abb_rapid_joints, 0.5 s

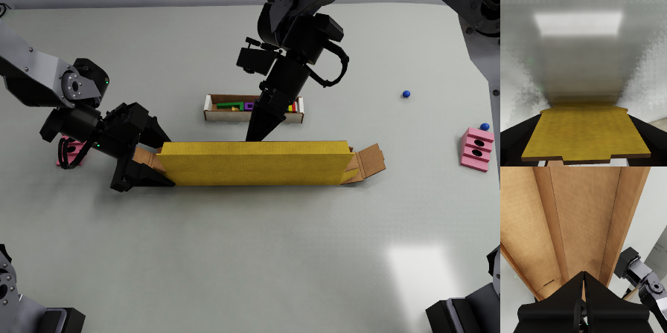R joints 31 128 95 -73 -43 -54, 253 2 101, -51 48 -71, -80 2 59, 0. L joints -4 111 47 -21 45 85, 279 145 13, 0 -71 -70, 100 -2 2, 67. Camera -88 8 471, 62 -1 -78, -2 -100 0
T_ROB_R: MoveAbsJ [30.7,127.6,95.4,-73.2,-43.0,-54.4], vmax, fine, tool0;
T_ROB_R: g_MoveTo 0.0;
T_ROB_L: MoveAbsJ [-3.6,111.0,46.6,-20.9,44.7,85.5], vmax, fine, tool0;
T_ROB_L: g_MoveTo 67.0;

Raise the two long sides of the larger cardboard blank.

T_ROB_R: MoveAbsJ [33.6,122.3,81.9,-63.2,-43.7,-50.9], vmax, fine, tool0;
T_ROB_L: MoveAbsJ [-3.6,111.0,46.6,-20.9,44.6,85.8], vmax, fine, tool0;
T_ROB_L: g_MoveTo 57.9;
